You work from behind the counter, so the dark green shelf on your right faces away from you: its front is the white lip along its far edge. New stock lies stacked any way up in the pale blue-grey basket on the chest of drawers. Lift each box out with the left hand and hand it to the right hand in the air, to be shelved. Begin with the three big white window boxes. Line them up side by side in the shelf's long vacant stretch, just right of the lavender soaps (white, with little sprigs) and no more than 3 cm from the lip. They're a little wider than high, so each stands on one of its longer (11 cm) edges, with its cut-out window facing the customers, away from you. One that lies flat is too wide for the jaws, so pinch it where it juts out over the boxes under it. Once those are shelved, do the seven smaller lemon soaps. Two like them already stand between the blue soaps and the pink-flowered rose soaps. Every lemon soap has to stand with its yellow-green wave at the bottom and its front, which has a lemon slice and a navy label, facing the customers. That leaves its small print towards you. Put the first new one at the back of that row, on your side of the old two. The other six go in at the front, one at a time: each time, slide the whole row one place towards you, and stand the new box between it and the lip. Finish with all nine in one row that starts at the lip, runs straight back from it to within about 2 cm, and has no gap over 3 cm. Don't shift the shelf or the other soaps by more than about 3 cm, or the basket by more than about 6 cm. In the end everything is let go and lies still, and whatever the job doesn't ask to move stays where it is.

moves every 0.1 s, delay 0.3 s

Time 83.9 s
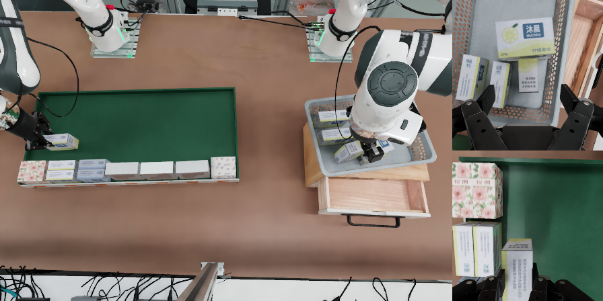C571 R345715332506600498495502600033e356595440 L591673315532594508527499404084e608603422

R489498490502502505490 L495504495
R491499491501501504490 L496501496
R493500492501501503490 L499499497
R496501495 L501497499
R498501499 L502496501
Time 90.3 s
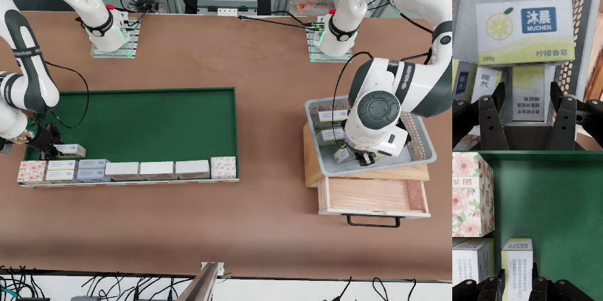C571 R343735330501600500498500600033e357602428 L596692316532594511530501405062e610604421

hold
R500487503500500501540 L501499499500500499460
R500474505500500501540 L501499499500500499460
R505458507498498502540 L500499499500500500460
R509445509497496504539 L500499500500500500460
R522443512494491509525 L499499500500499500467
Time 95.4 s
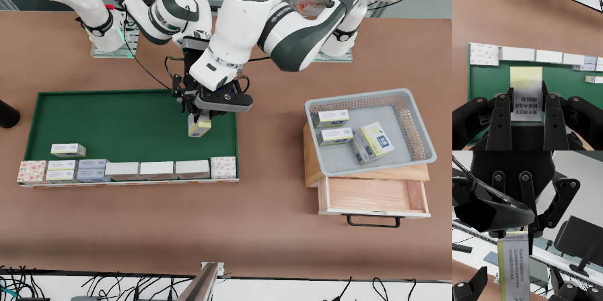C571 R477666331504510401407464493080e384597446 L480663326468591473407464492033e592608424

R502499502
R501497502
R499498502
R498498501
R498499501
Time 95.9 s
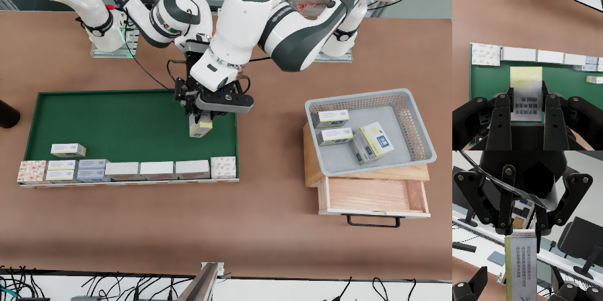C571 R479668331506510401407464491080e385598445 L481663326468591474407465492033e592608424

R498499501
R498499501
R498499501
R498499501
R498499502
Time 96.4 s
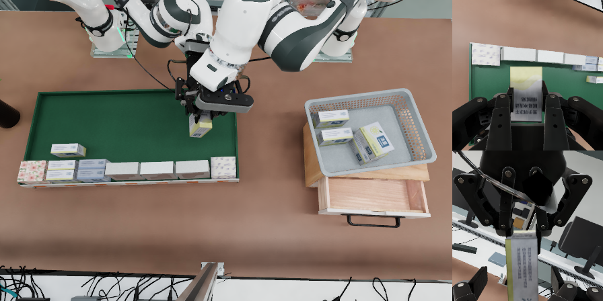C571 R480668331506510401407465491080e385598445 L481663326468591474407465492033e592608424

R498499502
R498499502
R498499502
R498499501
R498499501
R498499501
R498499501
R498499501
R498500501
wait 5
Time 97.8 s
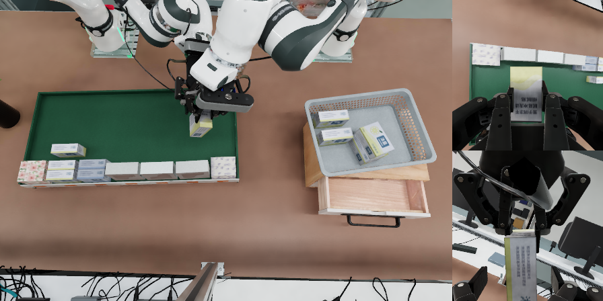C571 R479668331506510401407465491080e385597445 L481663326468591474407465492033e592607424

hold
hold
R500500500500500502460
R500500499500500503460
R500500499500500503460
R500500499500500503460
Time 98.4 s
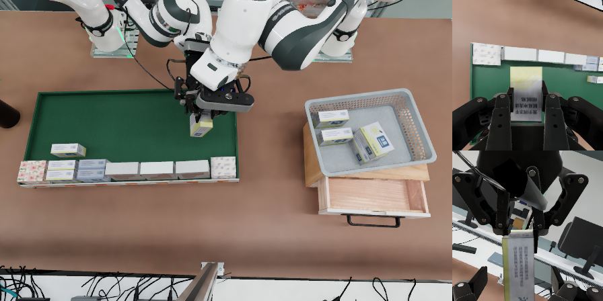C571 R479668331506510401407465491080e385597445 L481663327469591474407465492033e592607424

R500500499500500503460
R501500499500500503460
R501500500501499503466
R501500500501499503466
R501500500501499503466
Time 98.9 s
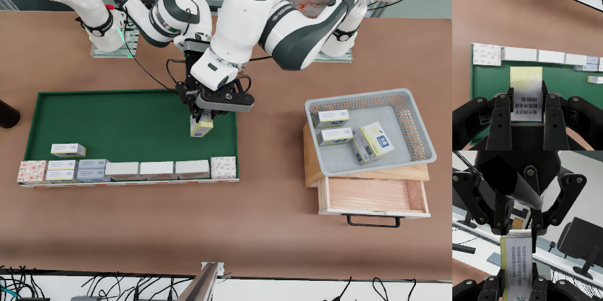C571 R479668331506510401407465491033e385597445 L482663327469591473407466492033e592607424

R502500500
hold
R502501500
R502501500
hold
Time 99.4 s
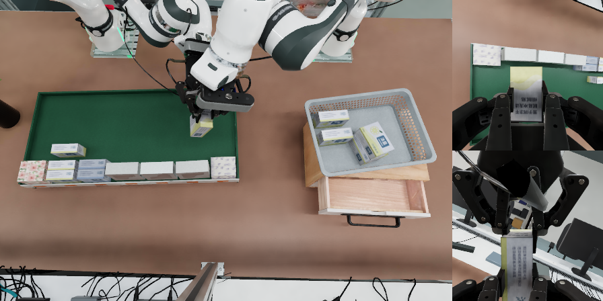C571 R478667331506510401408462491033e385597445 L481663326469591473407465492033e592607424

hold
hold
hold
hold
L499500500500500500540
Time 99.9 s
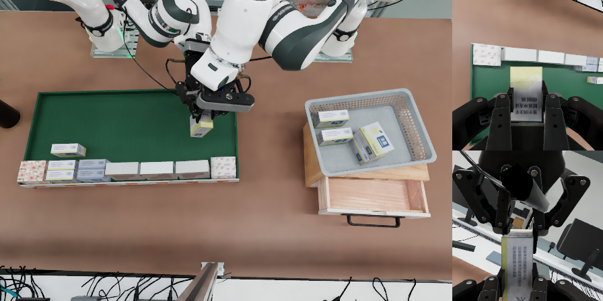C571 R479668331506510401408461490033e385597445 L482663326469591473407465491033e592607424

L499499500500500500540
L500495502500500500540
L502490503500500500540
R491499496500504497490 L510480505500500500535
R483500493502507495490 L518473508501499500523
R464505487506513489490 L535472510502499498510
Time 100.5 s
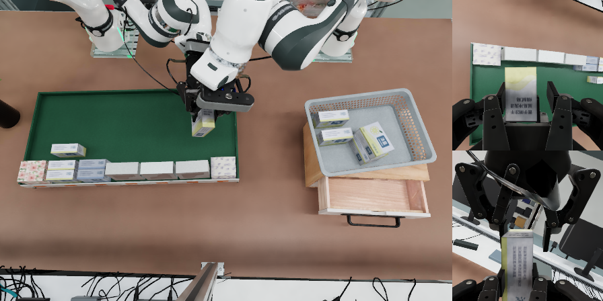C571 R480668331507511401409461489033e385597445 L481663327468591473407465492059e593607424

R447508482509519484490 L550474512504498497500
R427512476513525479490 L568487512507497496500
R415514473515529475490 L580499512509497496500
R408516471517530473490 L590511510509497495500
R406517471517531472490 L594517509510497495500
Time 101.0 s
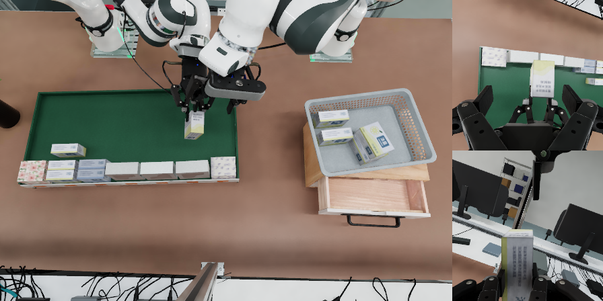C571 R471671328497519402405470497033e383597446 L489653327471591471406467490088e596603429

R407518472517532471490 L595520510510497495500
R408519473516533471490 L594519511510496495500
R409520474517533472490 L592517511509496495500
R410521474517532473490 L590516512509496496500
R410522473518531474490 L588515512509497496500
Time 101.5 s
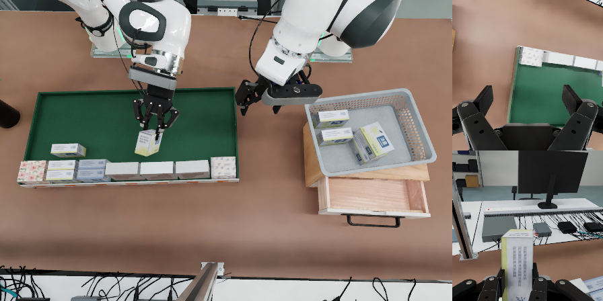C571 R438677318472547416405497531033e376595446 L521656327480595478405476482088e606595438

R411522473518531475490 L587515511509497497500
R412523473519531475490 L586514510509497497500
R414525472519531475490 L584514510509497498500
R416529470520531475490 L583514510509497498500
R416532469521532476490 L581514509509497498500
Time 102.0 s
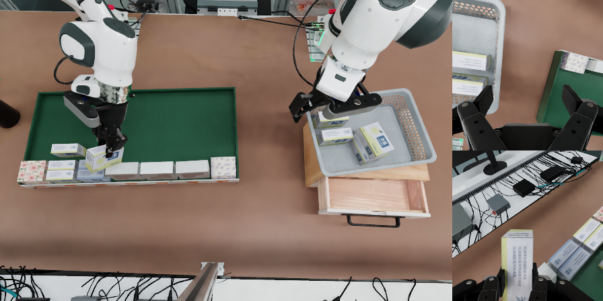C571 R403683309465576445428517568033e369595443 L557663327491599486405487473088e613592446

R419535469522531476490 L575513508508498498500
R422537468522530476490 L570511507507498498500
R432542470520527478490 L558509506506499498500
R441547473519524481490 L550507505505499497500
R457556478516519485490 L535504504504500498500
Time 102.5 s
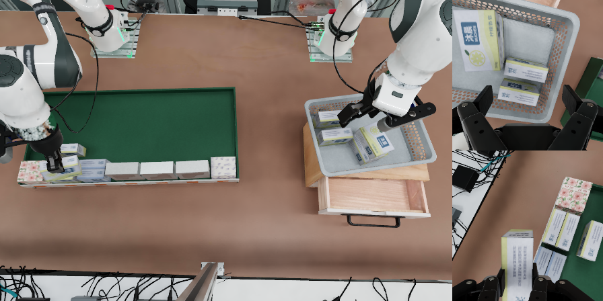C571 R370689301479595476466516593033e362599432 L590669328497600495406496466088e617591448

R471563483513514488490 L524502503503501498500
R486568489510509492490 L512501503502502499500
R496569496508506495490 L506501502501503499500
R502561500506503497490 L503500502501503500500
R504553502504502498490 L502500502501503500500
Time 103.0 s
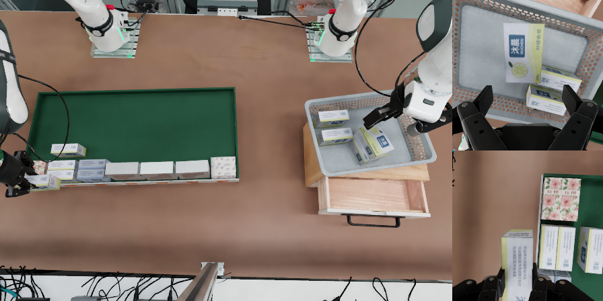C571 R347704292497600495493505600033e353613415 L606671328500600499407499462088e619591448

R503539503503502499490 L502499501
R502530505503502500490 L502499501
R502521507504502500490 L502499501
R502516508504502500490 L502499501
R502514509504502500490
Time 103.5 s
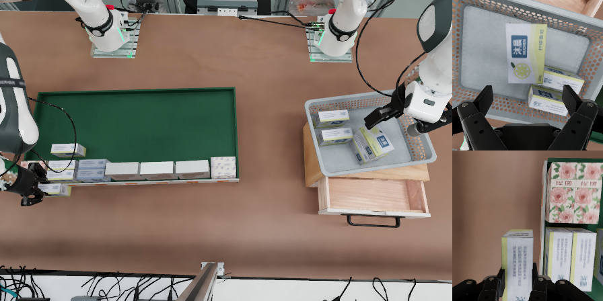C571 R347721290500600498496502600033e351621408 L606671329500600499407500463088e619591448

R502513508504502500490
R502513508504502500490
R502513508504502500490
R501512508504502500490
R501510507503501500490
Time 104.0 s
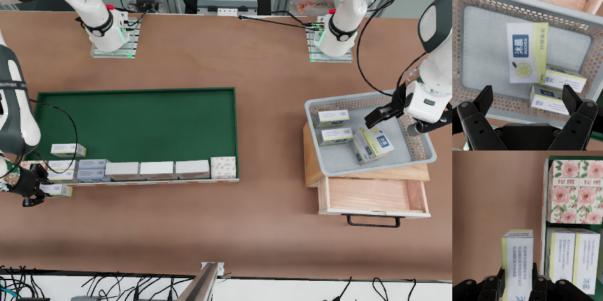C571 R347723290500600498496502600033e351622407 L607672329500600500406500465088e619591448

R501505504
R500501502
R500498501
R500497500
R500497500
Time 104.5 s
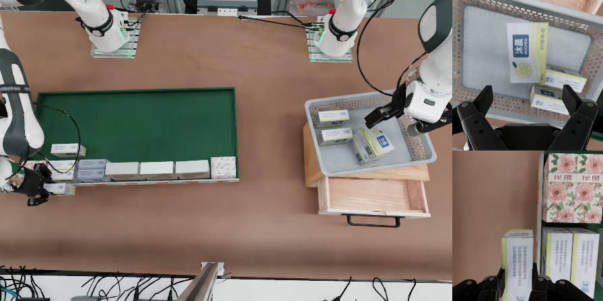C571 R347726292501600501496499600033e351623406 L607672329500600500406500465088e619591448

R500497500
R500497500
R500497500
R500497501
R500498501
hold
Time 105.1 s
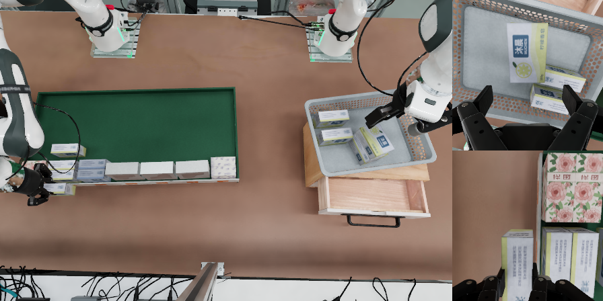C571 R347726292501600501497499600033e351623406 L607671329500600500406500465088e619591448

hold
hold
hold
hold
R500501503 L499504500
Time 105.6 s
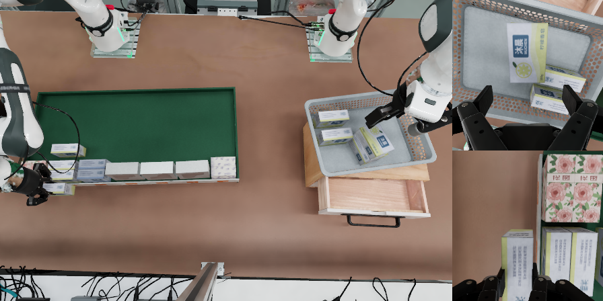C571 R347726292500600501497499600033e351623407 L607671329500600500406500465088e619591448

R500502505 L500507500
R500503512 L500517500
R500504519499500500490 L500526500
R499503528 L500537499
R498502533 L500543498
R497500538 L499544497
R497499541 L499542497
R497499543 L499535497
R497500544 L499529497
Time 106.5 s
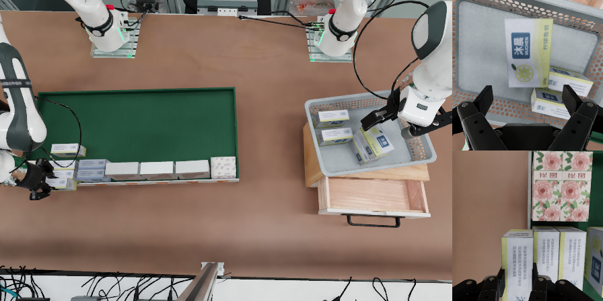C571 R347727297500600501497499600033e352619410 L607679330500600501406500465088e619591447

R497500543 L499521497
R498500541 L499515497
R498500534 L499511497
R498500527 L499509497
R498500518 L499509497
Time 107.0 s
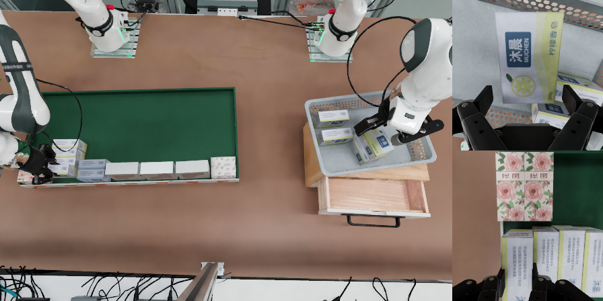C571 R347727310500600501499499600033e352610418 L607688330500600501406500465088e620592445

R498501511 L499509497
R498501504 L499508498
R498501499 L499506498
R499501491 L499503499
R499501485 L499500499
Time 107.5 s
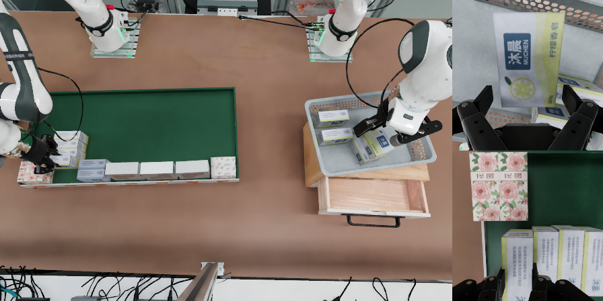C571 R347726317500600501499499600033e353605423 L607689329500600500406500465088e620592445

R499501477
R500502471
R500507470
R501512471
R501520477
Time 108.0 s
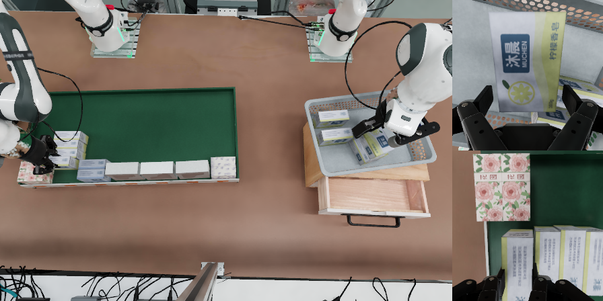C571 R347725315500600500499500600033e353606423 L607691329500600500406500465088e620592444

R501525482
R500525487
R500524488
R499518488
R499514488498498501490
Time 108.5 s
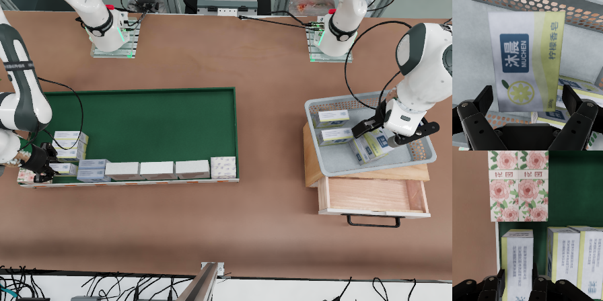C571 R347729310500600501499499600033e352610418 L607691329500600500406500465088e619592444

R499509488498498501490
R499506488498498501490
R499504488498498500490
R499504488498498500490
R499505489
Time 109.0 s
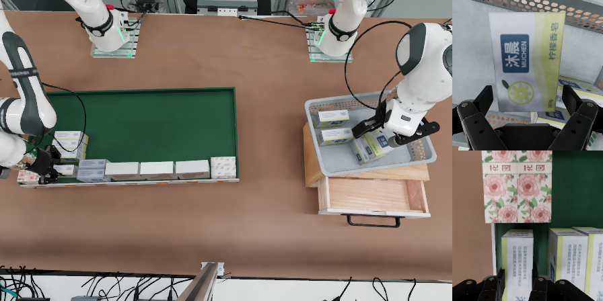C571 R347734310500600502499498600033e352612416 L607691329500600500406500465088e619592444

R499505490
R499505493
R499503496
hold
hold
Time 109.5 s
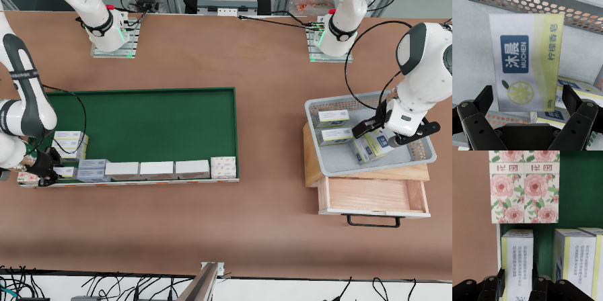C571 R347734308500600500499500600033e352613415 L607690329500600500406500465088e619592444

hold
hold
hold
hold
hold
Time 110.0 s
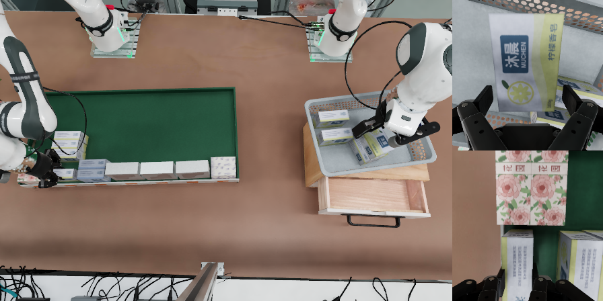C571 R347735307500600500497500600033e352614414 L607690329500600500406500465088e619592444

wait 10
R500487500500500500540 L501500500500500500460
R501474498500500500540 L501500500500500500460
R506457498499498501540 L501499500500500500460
R512444499499497502539 L500499500500500500460
R526442506497494504525 L500499500500500500460
R538445513496491506512 L500500500500500500460
R552454524494487510500 L500495500500500500460
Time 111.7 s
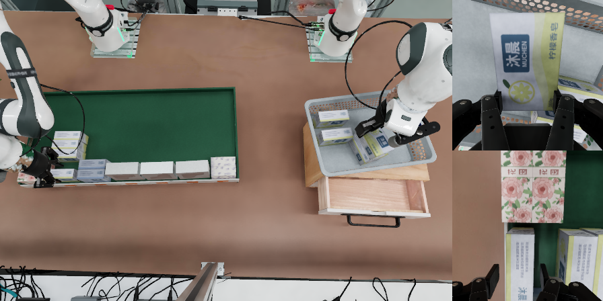C571 R347729306500600499497501600062e353611417 L607690329500600500406500465056e619592444

R560462534492485513500 L500490500500500500460
R564467541491484515500 L495478500502499501490
R567468543489484515500 L490467500503497502490
R567467544488484515500 L474460501507493505490
R566466542487484515500 L459458502511489508490
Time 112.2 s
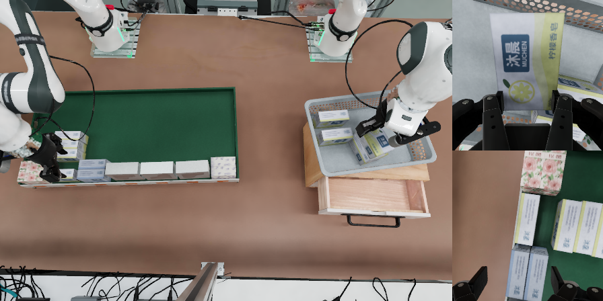C571 R366709309495599492482507598080e360602428 L607689329500600501406501465054e619592444

R565466540487484514500 L435465503517484514490
R565465537486483514500 L418475500522480518490
R565465535486483514500 L407486496526477520490
R566465533486483514500 L402493492529475522490
R566464532486483513500 L400495491530474522490
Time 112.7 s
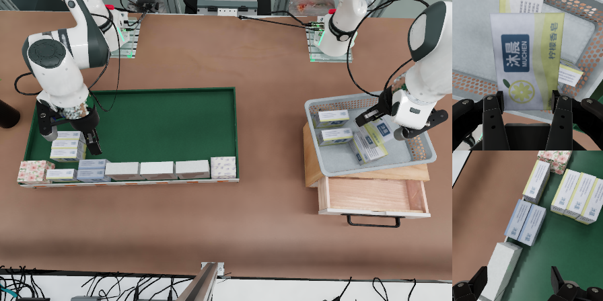C571 R395697324483596477458514590080e366593446 L597675334495599513412501453054e619593442

R566464532486484514500 L400493491531474523490
R565462531486484514500 L401489493531474523490
R566462530485484514500 L401485495530474523490
R568460528485484513500 L402482496530474522490
R569458525485484513500 L403481498530474522490
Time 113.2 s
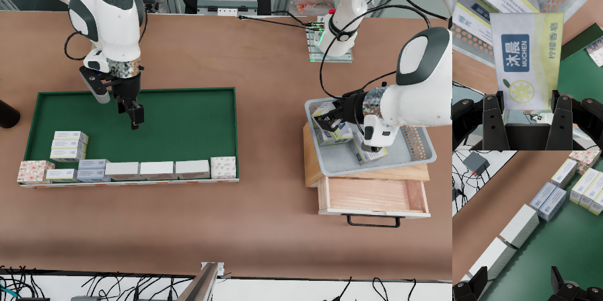C571 R424685337478588459435518574080e369590457 L563671337464585539432505427054e616601425

R571457523485485512500 L403480498530473521490
R574456521484485512500 L403482497529472521490
R577458520485484512500 L404484498530471521490
R581461519485484511500 L406486500530470521490
R580465515486485510500 L414488501529472519490
